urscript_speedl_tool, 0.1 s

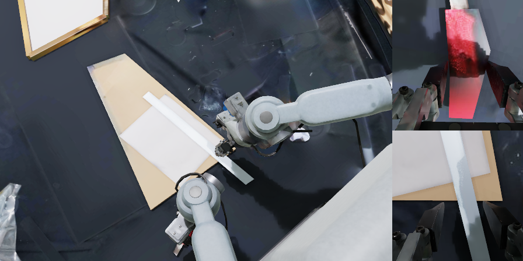R 79 1047 317, -25 97 4, 79 18 59, 46. L -13 1107 109, -6 100 -7, -78 0 63, 42. Camera 1126, 0 94 34, 100 0 0

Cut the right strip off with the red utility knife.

speedl(in_tool([-0.030, 0.018, -0.102, 0.59, -0.48, 1.03]), a=5) # right
rq_move(125) # right
speedl(in_tool([-0.081, 0.021, -0.120, -0.11, -0.55, 0.19]), a=5) # left
rq_move(199) # left
